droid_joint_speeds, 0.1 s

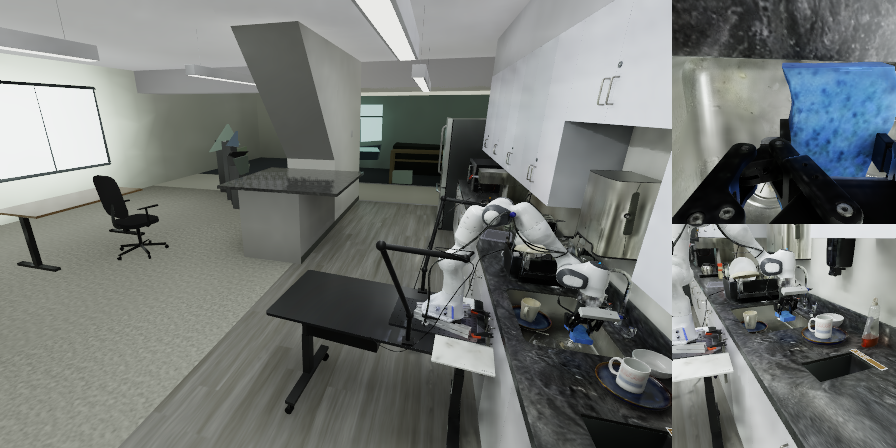R joints -28 15 11 -123 -3 137 -111, 540 -161 196, -1 2 -100, -100 -9 1, 60. Camera -16 -1718 1137, -34 88 -32, 93 36 0

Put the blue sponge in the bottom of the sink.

[0.17, 0.22, 0.03, 0.09, -0.11, 0.13, 0.23, 0.77]
